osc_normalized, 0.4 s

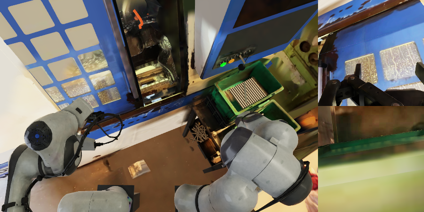R 315 -511 23, 3 10 -99, 90 44 7, 56. L 351 260 391, 49 0 -87, 2 100 1, 88. Camera 76 -40 1143, 38 2 -93, 1 -100 -1

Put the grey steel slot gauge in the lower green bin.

[0.004, 0.000, 0.010, 0.001, -0.005, 0.000, -0.52, 0.000, 0.000, 0.000, 0.000, 0.000, 0.000, -0.99]
